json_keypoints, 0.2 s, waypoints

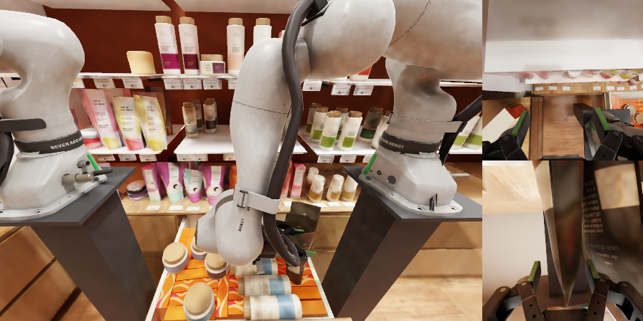R -78 -225 375, 12 -95 -30, 99 12 2, 68. L 137 683 956, 49 -1 -87, 1 -100 2, 91. Camera -427 -3 851, 89 -3 -46, -2 -100 1
{"right": {"points": [-92.1, -111.1, 410.4, -121.5, -230.1, 374.0, -33.7, -219.5, 375.8]}, "left": {"points": [78.1, 684.3, 1061.3, 137.3, 627.6, 957.6, 135.7, 738.3, 955.3]}}

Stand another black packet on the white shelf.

{"right": {"points": [-91.5, -110.6, 411.6, -118.5, -229.6, 375.8, -35.1, -219.3, 377.4]}, "left": {"points": [78.1, 684.2, 1061.3, 137.3, 627.5, 957.6, 135.7, 738.3, 955.4]}}
